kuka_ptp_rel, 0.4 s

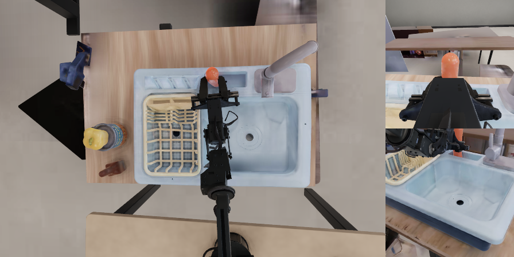R joints 4 5 35 -2 -26 3, 419 33 87, 96 9 -28, 8 -100 -4, 22. Camera 349 -6 739, -4 13 -99, -2 -99 -13

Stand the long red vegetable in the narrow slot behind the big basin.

PTP_REL {A1 -0.10, A2 0.07, A3 0.11, A4 -0.20, A5 -0.18, A6 0.14}
GRIP(9.2)
